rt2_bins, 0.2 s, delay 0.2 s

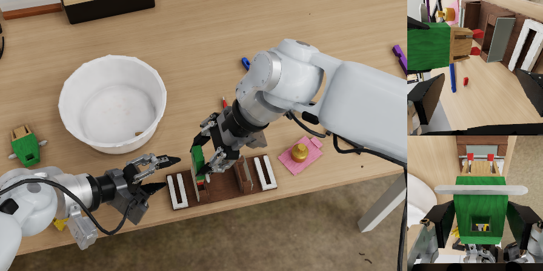R 559 -1 133, 3 51 -86, -100 3 -1, 52. L 570 51 84, 23 -84 -50, -20 46 -86, 80. Camera 181 80 1010, 44 -11 -89, -24 -97 0

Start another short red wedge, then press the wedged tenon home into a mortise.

0 128 128 124 128 128 128 226 128 128 128 128 128 128 54
